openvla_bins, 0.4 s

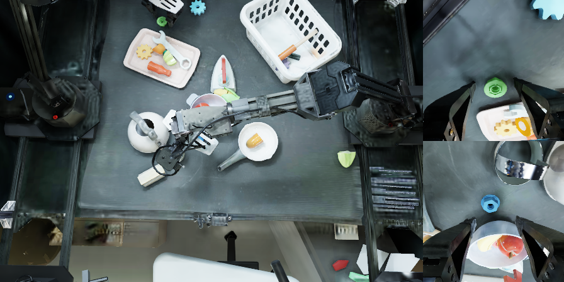R -45 -15 841, 4 13 99, -81 -58 11, 56. L -162 -404 972, -1 23 97, 80 58 -13, 57. Camera 870, 0 -22 -97

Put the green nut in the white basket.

129 145 151 130 133 129 228 128 131 120 130 131 128 55
